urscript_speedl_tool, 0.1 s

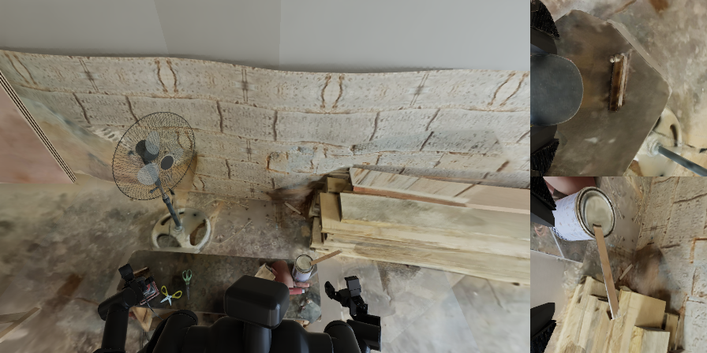R 344 1226 456, -15 58 80, 98 -2 19, 82. L -661 1321 463, -33 83 44, 81 1 59, 71. Camera 1443, 0 73 69, 100 0 0

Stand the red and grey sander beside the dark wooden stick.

speedl(in_tool([0.000, 0.000, 0.000, 0.00, 0.00, 0.00]), a=5) # right
rq_move(0) # right
speedl(in_tool([0.067, -0.143, 0.054, 0.07, -0.01, -0.07]), a=5) # left
rq_move(163) # left
